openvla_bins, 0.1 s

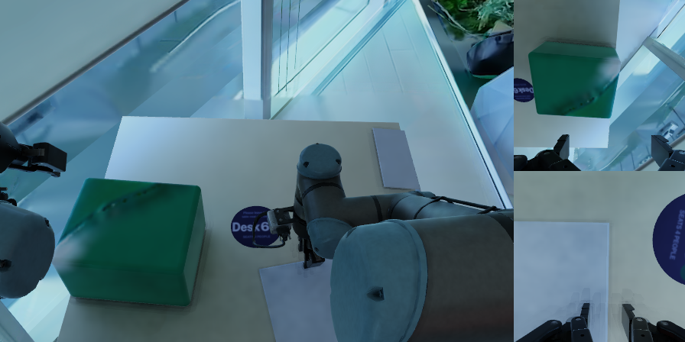R 109 186 1097, 0 66 75, -21 -74 64, 39. L -341 -2 737, -2 22 98, -100 -1 -2, 88. Camera 975, 0 -66 -75

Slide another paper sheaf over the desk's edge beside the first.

128 128 128 127 128 128 0 128 128 128 128 128 128 255
